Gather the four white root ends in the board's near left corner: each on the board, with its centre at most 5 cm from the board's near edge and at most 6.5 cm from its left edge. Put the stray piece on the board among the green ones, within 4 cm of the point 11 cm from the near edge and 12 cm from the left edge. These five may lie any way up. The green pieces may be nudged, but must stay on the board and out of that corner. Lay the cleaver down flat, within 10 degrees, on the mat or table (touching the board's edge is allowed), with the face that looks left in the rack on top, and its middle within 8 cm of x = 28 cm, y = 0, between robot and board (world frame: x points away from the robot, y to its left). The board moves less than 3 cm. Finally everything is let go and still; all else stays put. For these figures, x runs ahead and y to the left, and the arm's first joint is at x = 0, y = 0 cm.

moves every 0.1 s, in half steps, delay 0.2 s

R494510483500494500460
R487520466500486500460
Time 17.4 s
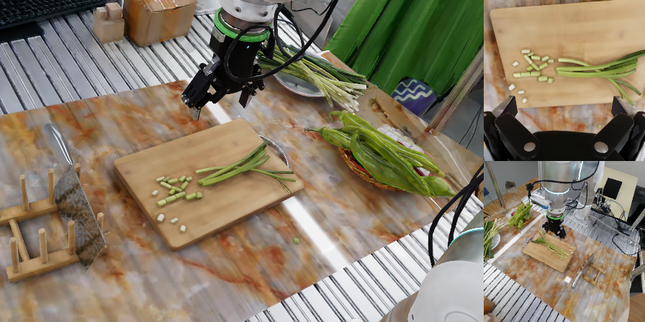C545 R527656421500600500416500446098e593508330

R479538436499476498460
R475550419499470498460
R472560404497466499473
R475564401497464499477
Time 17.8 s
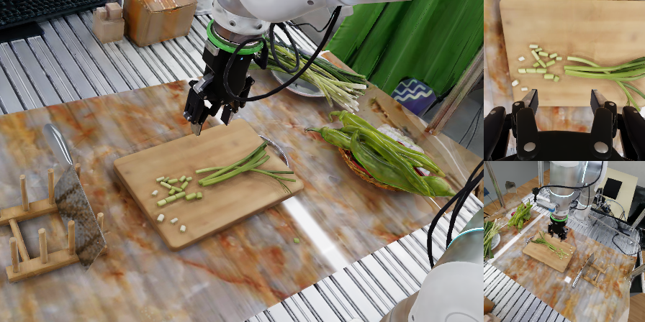C545 R524660415499600501422500437057e593508329

R479574408499464498494
R483586412498464496500
R494598425497472495500
R500602442497482495500
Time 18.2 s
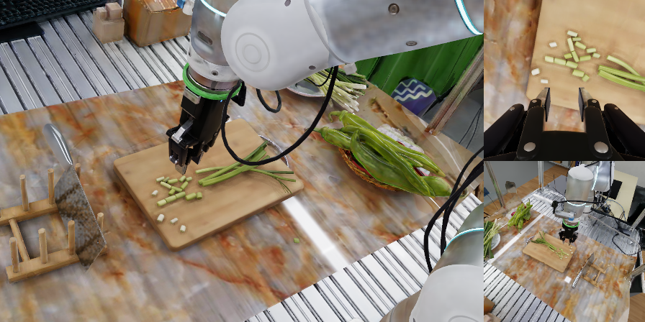C545 R517671400498600502440500420032e591508330

R508586462496492496500
R514570475496498496500
R510538488
R508516494
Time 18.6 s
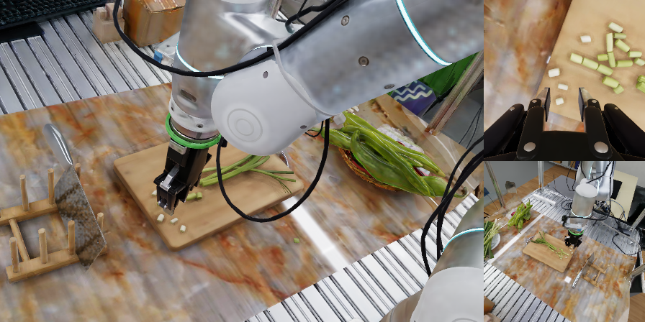C545 R515687391499600501449500414032e582510336

R504504498
hold
hold
hold
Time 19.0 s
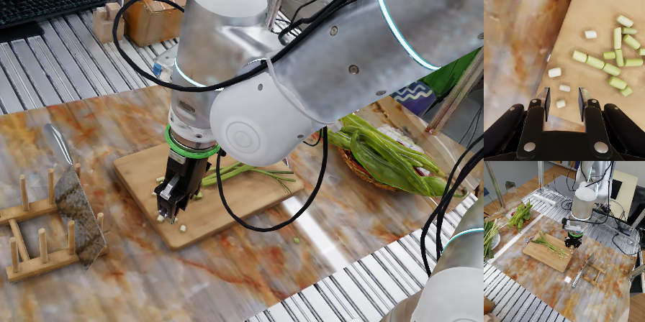C545 R516690390500600500449500414032e579511338

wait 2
R500504500
R500506500
R502508499
R502508499
R504508498
R504508498
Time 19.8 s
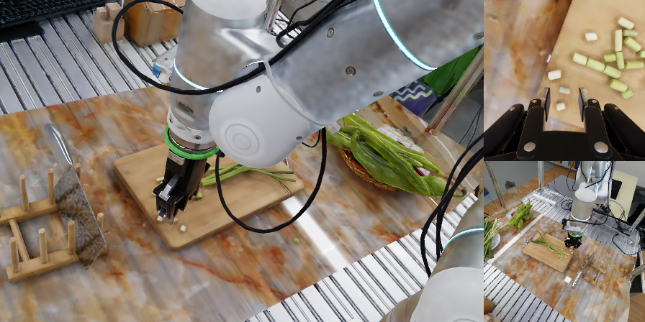C545 R515691390499600500449500414032e578511339

R504508498
R504508498
R502508499
R502508499
